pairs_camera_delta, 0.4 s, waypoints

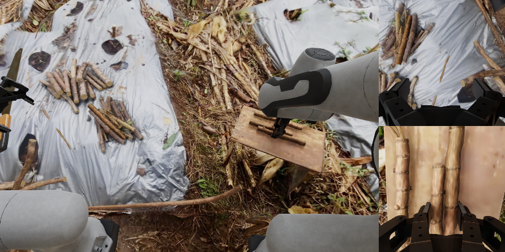R 308 14 825, -2 58 82, -35 76 -55, 33. L -471 -29 640, 13 36 92, -53 81 -24, 85. Camera 833, 0 -54 -84

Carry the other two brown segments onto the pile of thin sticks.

R: position x=-16 y=-22 z=-29 rotation rx=+0.1 ry=+0.0 rz=+0.6 grip=-33 | L: position x=+0 y=+0 z=+0 rotation rx=+0.1 ry=+0.0 rz=+0.1
